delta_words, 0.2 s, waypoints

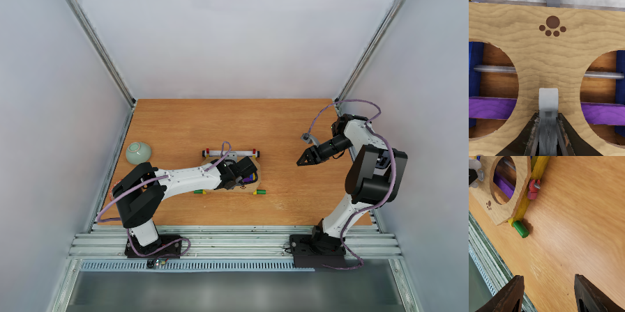R 268 727 396, -67 74 -9, 64 63 44, 39. L -19 783 366, 0 86 50, 100 -1 3, 12. Camera 858, 0 86 51, 100 0 0

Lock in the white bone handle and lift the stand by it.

R down 2 away 1 tipaway 0 close 1 L left 2 up 2 tipaway 0 close 12
